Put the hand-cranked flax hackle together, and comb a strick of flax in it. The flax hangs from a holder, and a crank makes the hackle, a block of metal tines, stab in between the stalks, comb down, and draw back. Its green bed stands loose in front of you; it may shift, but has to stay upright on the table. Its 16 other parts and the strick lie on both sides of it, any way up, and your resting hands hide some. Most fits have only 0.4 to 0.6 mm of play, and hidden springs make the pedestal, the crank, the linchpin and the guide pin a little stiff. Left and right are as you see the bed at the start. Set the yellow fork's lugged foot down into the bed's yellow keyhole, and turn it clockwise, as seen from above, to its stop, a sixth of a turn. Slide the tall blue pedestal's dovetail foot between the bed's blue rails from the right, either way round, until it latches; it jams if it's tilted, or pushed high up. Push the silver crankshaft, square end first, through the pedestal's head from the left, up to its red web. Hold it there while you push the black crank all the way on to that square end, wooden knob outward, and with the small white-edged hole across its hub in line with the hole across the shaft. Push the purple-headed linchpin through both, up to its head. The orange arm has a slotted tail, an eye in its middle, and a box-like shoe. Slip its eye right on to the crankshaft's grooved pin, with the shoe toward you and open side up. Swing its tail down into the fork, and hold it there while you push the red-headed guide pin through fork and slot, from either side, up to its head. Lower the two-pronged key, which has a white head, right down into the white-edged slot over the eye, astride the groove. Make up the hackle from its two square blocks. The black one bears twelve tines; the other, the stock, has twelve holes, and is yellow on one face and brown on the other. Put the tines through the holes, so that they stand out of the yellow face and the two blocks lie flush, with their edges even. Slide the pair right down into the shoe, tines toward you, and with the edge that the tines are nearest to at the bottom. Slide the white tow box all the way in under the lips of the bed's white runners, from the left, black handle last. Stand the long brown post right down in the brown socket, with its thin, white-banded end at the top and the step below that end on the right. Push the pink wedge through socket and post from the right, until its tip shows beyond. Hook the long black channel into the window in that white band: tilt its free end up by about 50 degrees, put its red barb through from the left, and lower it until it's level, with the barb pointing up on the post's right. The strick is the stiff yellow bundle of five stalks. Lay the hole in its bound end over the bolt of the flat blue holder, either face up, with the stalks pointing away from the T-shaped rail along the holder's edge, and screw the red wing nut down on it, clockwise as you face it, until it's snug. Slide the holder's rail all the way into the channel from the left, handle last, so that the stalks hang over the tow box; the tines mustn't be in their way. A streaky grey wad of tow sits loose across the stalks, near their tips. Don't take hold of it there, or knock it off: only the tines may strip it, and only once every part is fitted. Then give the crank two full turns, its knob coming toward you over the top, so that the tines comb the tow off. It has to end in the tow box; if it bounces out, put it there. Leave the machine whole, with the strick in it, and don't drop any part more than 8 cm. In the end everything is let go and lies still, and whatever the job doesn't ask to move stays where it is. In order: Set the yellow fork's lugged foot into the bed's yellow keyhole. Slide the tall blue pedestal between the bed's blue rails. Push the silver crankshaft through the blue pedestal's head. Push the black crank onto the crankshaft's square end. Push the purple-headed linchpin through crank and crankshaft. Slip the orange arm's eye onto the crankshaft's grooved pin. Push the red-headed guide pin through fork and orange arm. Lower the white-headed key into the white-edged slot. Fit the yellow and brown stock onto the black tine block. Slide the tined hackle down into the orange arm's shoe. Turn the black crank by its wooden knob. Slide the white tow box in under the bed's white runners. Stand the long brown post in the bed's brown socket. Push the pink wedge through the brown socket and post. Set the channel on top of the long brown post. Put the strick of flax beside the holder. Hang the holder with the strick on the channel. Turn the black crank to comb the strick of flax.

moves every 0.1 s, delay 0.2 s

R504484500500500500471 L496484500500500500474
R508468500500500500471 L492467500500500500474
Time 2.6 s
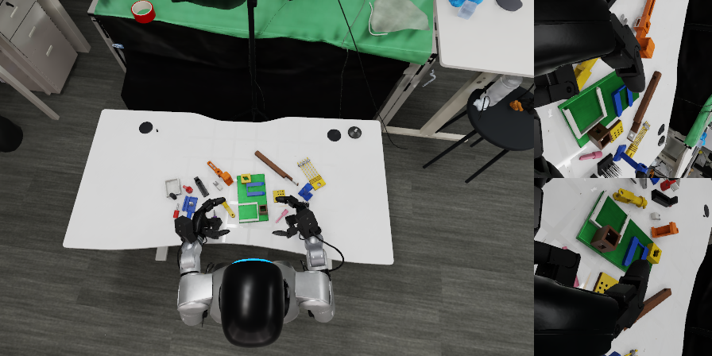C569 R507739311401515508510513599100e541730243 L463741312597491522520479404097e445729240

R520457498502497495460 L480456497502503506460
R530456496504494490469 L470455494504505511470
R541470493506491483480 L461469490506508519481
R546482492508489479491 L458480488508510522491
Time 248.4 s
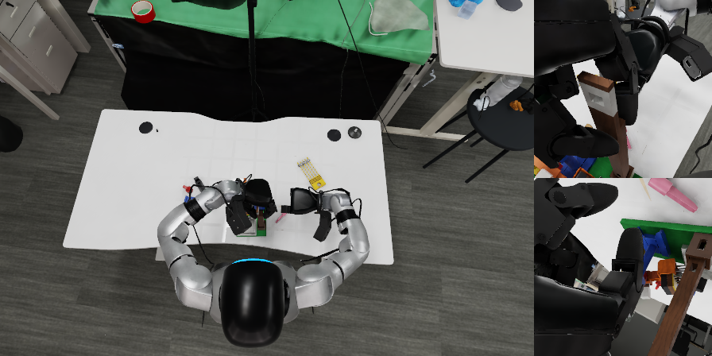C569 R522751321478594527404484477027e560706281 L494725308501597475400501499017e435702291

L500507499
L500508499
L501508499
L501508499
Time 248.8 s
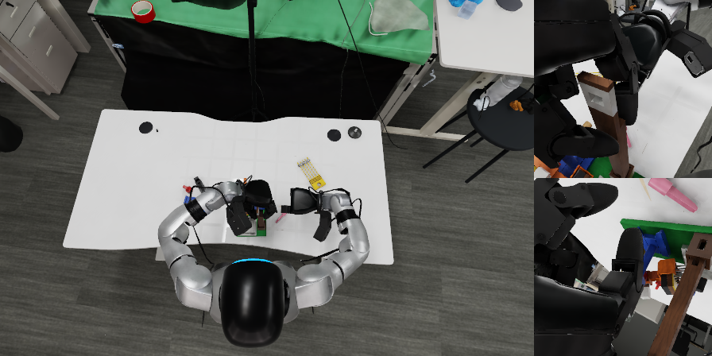C569 R522751321478594527404484477027e560706281 L494727308501597475400501499017e435703291

L501508499
L501507499
L501507499
L501508499
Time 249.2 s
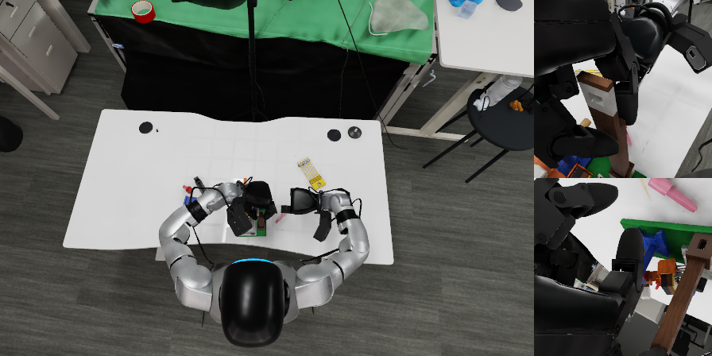C569 R522751321478594527404484477027e560706281 L494730308501597475400501499017e435704291

L500508499
L500505498
L500503498
L501502498
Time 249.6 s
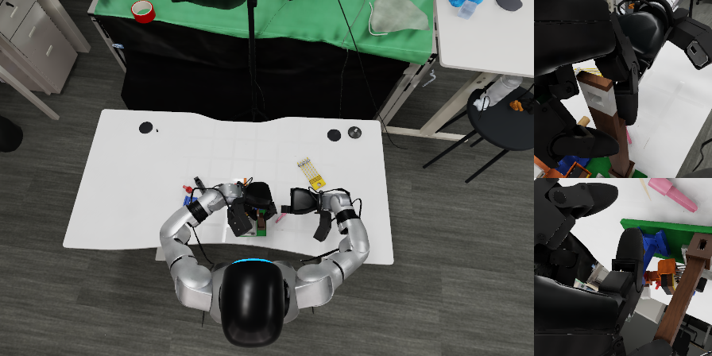C569 R522751321478594527404484477027e560706281 L494732308501597476400501499017e436704291

L501502498
L500502498
L500502498
L500502498
L500502499
L500500500
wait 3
L500500500500500500534
L500500500500500500534
L500500500500500500526
L500499501500500500517
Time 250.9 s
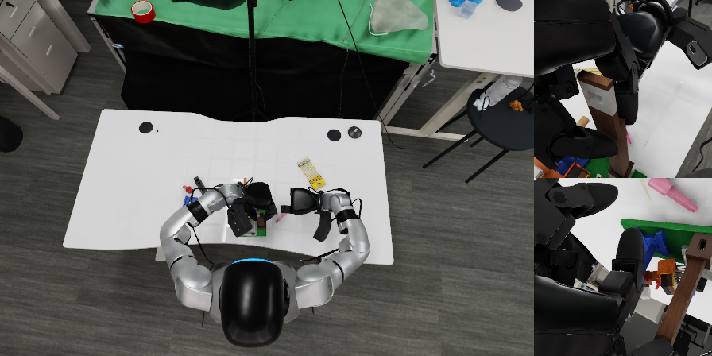C569 R522751321478594527404484477027e560706281 L494732307501597476400501499028e436704291

L500499501500500500512
L500499500500500500509
L500499500501500499507
L500499500501500499506
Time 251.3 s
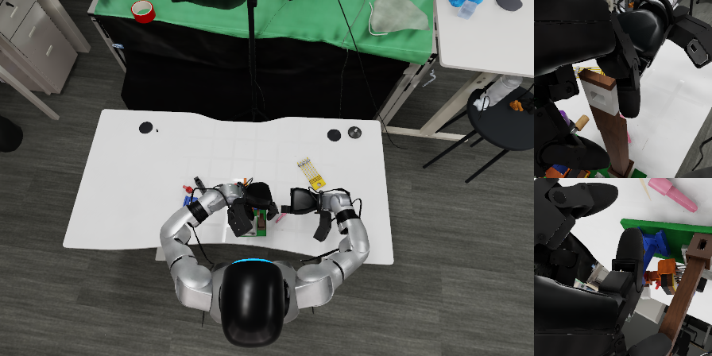C569 R522751321478594527404484477027e560706281 L494732308501597475400501499039e436704290

L500499500500500499506
L500499500500500500506
L500493502500500500505
L500487503500500500505
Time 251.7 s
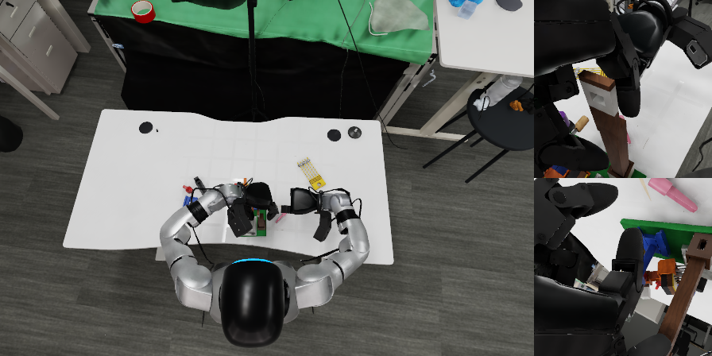C569 R522751321478594527404484477027e560706281 L494732308501597476400501499040e436704291

L500483503500500499505
L500483503499500499505
L500489502499500500505
L501494501499500500505
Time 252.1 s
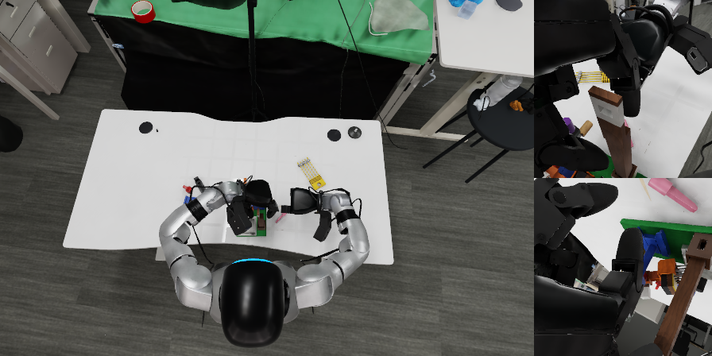C569 R522751321478594527404484477027e560706281 L494727309501597476400501499040e436703291

L500498501500499500505
L500499501500499500505
L500498501500500500505
L500499501500500500505
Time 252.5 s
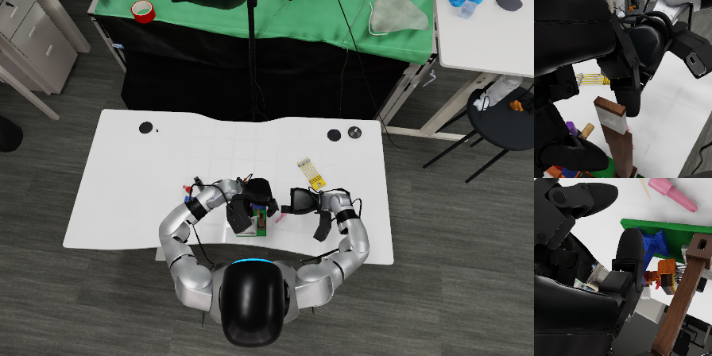C569 R522751321478594527404484477027e560706281 L494726309501597476400501499040e436702292

L500499500500500500505
L501499500500500499505
L501499500500500499505
L492488510500500500505
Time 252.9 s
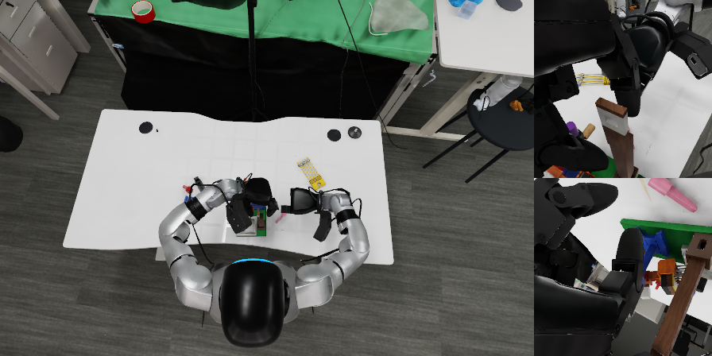C569 R522751321478594527404484477027e560706281 L494726309501597476400501499040e435701292

L483476520500500500505
L470470522497493497505
L462472519494485494505
L461481507492477491505
L465490497492474490505
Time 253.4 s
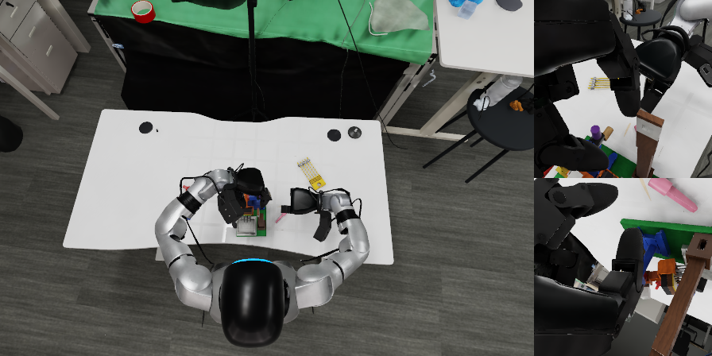C569 R522751321478594527404484477027e560706281 L485717316505596474400503491040e431697290

L469496491492472489505
L471495491492472489505
L471495491492471489505
L470495492493471488505
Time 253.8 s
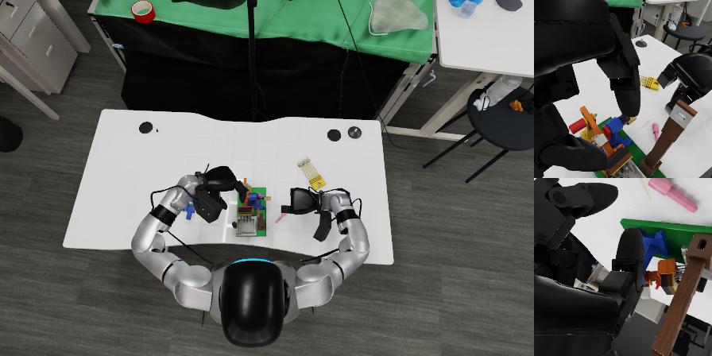C569 R522751321478594527404484477027e560706281 L471716314526591469411510456040e419694277

L470495492493471488505e483484457
L470495493493471489505
R498504501493507501500 L470494493494470489505
R497509501485515502500 L469493494494470490505
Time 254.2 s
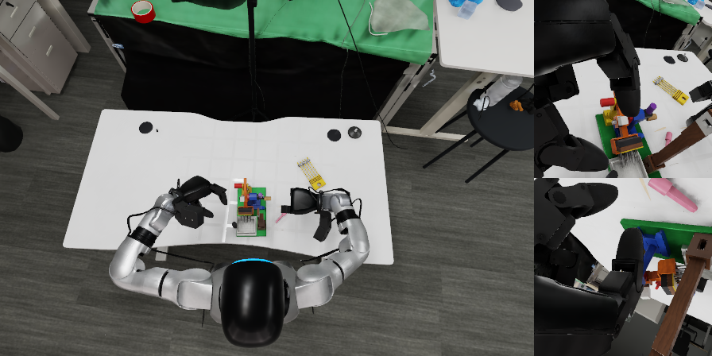C569 R522751321478594527404484477027e559707281 L459717310548583472435513425040e413687263

R495511502480520504500 L470494494495471489505
R495511501479521505500 L470494496496471488505
R496512501478522505500 L476509498498477489505
R495511501478522505500 L479524500498482492505
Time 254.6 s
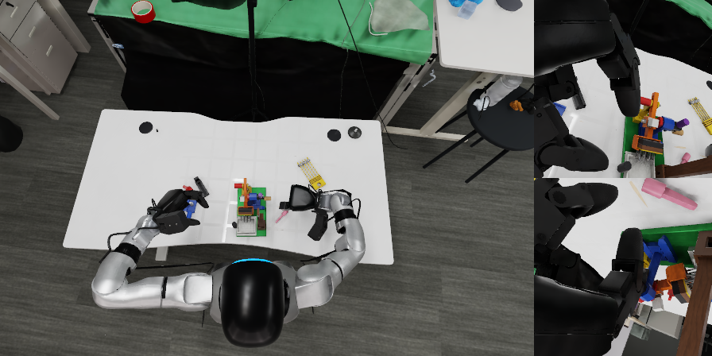C569 R521755322481597513402481500027e557709282 L447716306564575485468509406041e412675254

R495511501478522505500 L486534499498490496500
R495511501478522505500 L490537497497496504500
R496511502479522505500 L494525497498500505500
R495511503479522505500 L494516496497500505500
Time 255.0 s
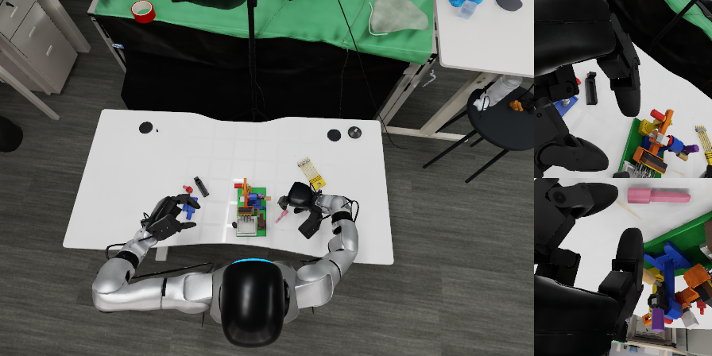C569 R520760322478597492407481530027e553713282 L444724307574567497485513402041e412678252

R496510502481520504496 L494510495497500504500
R496509502483518504500 L496507496497500503500
R497505501489511503500 L496506496498500503500
R497502500495505502500 L496506496498500503500
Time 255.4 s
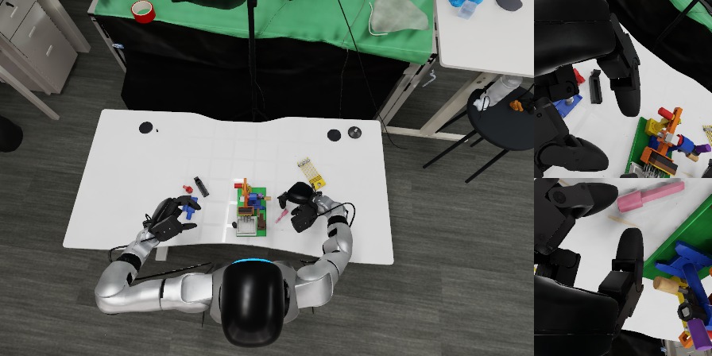C569 R519763323471593476418488555027e551716282 L443726307573569497484512402041e411682251

R499501499 L497505497
R498501499 L498503499
R498501499 L499502499
R497500499
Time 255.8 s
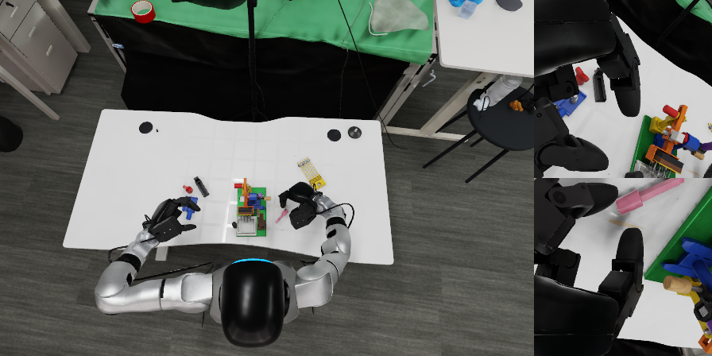C569 R519764323469591474421490560027e550717281 L442727306571570495484510402041e411682251

R497499499
R498499499
hold
hold
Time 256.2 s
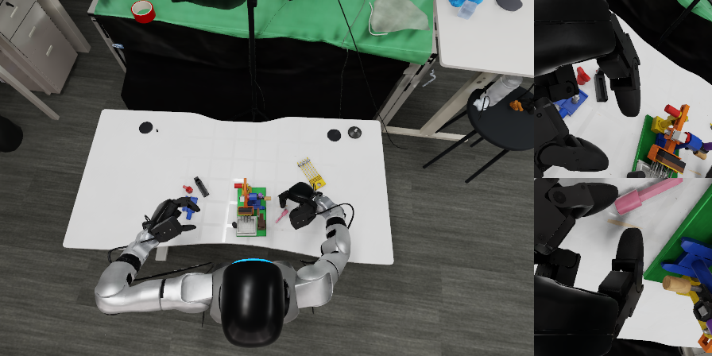C569 R518764323468591474420489560027e550717281 L442728306571571495484510402041e411682251

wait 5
R498506499
R496512497
R497514496
R497512497
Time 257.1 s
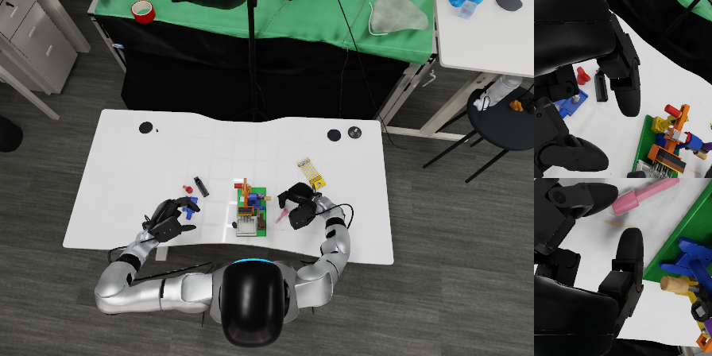C569 R518766322467591474421489560027e549718281 L442728306571571495484510402041e411682251

R497510498
R497510497
R498506498500499499474
R499503499500499499474
